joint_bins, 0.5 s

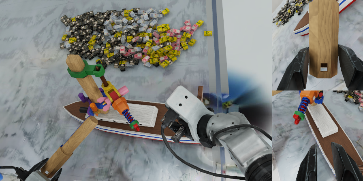R joints -22 -62 38 -3 44 8 32, 284 -117 169, 41 72 -56, 86 -51 -1, 17. L joints 25 49 -28 1 7 -19 22, 187 187 85, 89 -23 -39, -43 -72 -55, 36. Camera 0 -198 717, 53 25 -81, 14 -97 -21

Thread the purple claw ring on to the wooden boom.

128 128 128 128 128 128 128 54 95 109 109 183 211 97 174 0
